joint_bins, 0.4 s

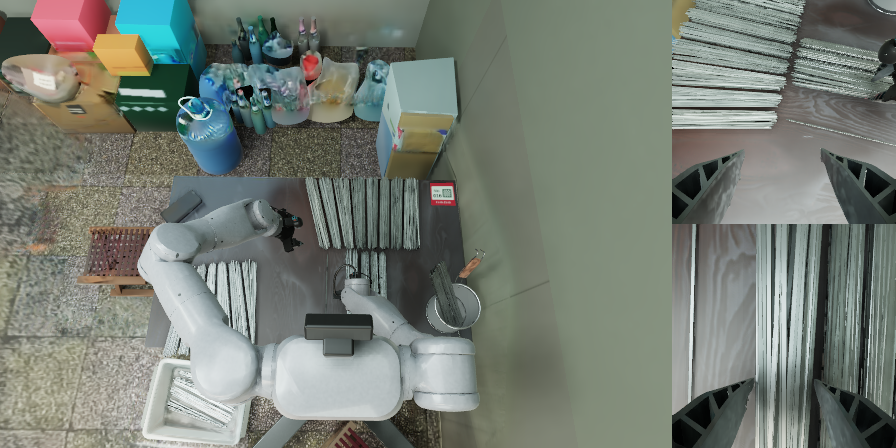R joints -87 -80 43 -66 61 34 -43, 272 -59 60, 17 0 -98, 2 -100 0, 43. L joints 7 -52 42 -77 -62 9 -25, 430 128 263, 11 -45 -89, -97 -24 0, 56. Camera -12 11 1540, 36 0 -93, 1 -100 1

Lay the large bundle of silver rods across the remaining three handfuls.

126 127 132 127 131 125 124 0 128 128 128 128 128 128 128 173
